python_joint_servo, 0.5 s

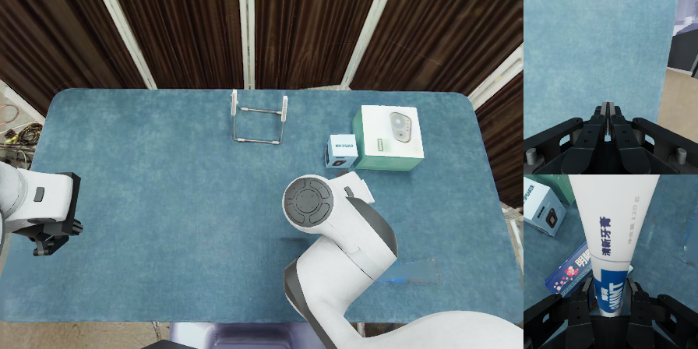R joints 8 4 15 -139 -39 146 62, 486 -82 151, 27 -24 -93, -78 -63 -6, 37. L joints 16 -36 11 -155 7 120 50, 307 409 266, -1 -1 -100, -96 -29 1, 1. Camera 264 35 853, 37 8 -93, 23 -97 1
right.servo_j([0.146, 0.072, 0.266, -2.427, -0.673, 2.548, 1.080])
right.gripper.move(0.037)
left.servo_j([0.287, -0.622, 0.184, -2.714, 0.123, 2.093, 0.865])
left.gripper.move(0.001)

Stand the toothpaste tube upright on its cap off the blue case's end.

right.servo_j([0.372, 0.341, 0.275, -2.075, -1.012, 2.202, 1.410])
right.gripper.move(0.000)
left.gripper.move(0.000)
